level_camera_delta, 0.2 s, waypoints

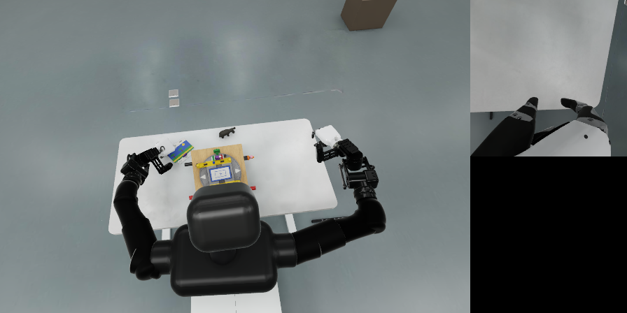R 362 978 628, -25 93 26, -23 -32 92, 30, tips -3 141 199, -2 174 212, -20 118 166, -41 123 160, -62 131 156. L -385 1141 658, -20 96 21, 71 0 70, 3, tips 14 127 198, 15 152 213, 27 115 170, 49 119 164, 70 124 158. Camera 1151, -1 87 49, 100 1 0

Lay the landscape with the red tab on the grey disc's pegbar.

R500500500500500500499t500501500i500500500m500500500 L498498500500500500497r500500500
